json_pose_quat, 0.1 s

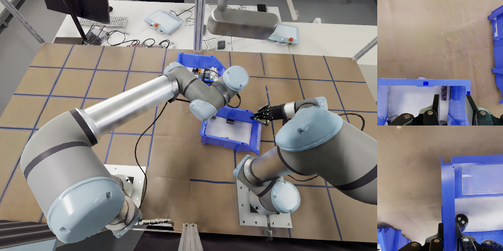R 414 -330 109, 15 69 -71, -97 23 2, 14. L 391 -72 253, 27 15 -95, 96 -14 25, 34. Camera -39 10 948, 41 2 -91, 5 -100 1
{"right": {"position": [0.414, -0.330, 0.109], "rotation": [0.292, -0.573, 0.726, 0.242], "gripper": 0.014}, "left": {"position": [0.391, -0.072, 0.253], "rotation": [0.033, 0.741, 0.654, 0.152], "gripper": 0.034}}

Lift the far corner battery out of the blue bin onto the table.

{"right": {"position": [0.418, -0.312, 0.145], "rotation": [0.228, -0.580, 0.755, 0.202], "gripper": 0.000}, "left": {"rotation": [0.033, 0.740, 0.654, 0.152]}}
